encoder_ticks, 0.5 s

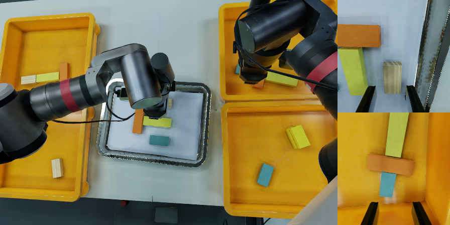R joints -55 -59 44 -78 -67 73 33, 391 -324 74, 1 1 -100, -100 9 -1, 43. L joints -73 9 -63 -66 46 82 -67, 304 -65 44, 0 0 -100, 100 -8 0, 39. Camera 154 -198 720, 17 16 -97, 3 -99 -15
1421,1373,2548,1164,1290,2879,2419,43,1212,2149,1331,1300,2569,2983,1290,39

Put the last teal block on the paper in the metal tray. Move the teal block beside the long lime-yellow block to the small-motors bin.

1714,1089,2489,712,1303,2771,2242,54,1231,2203,1268,1114,2578,3032,1156,47
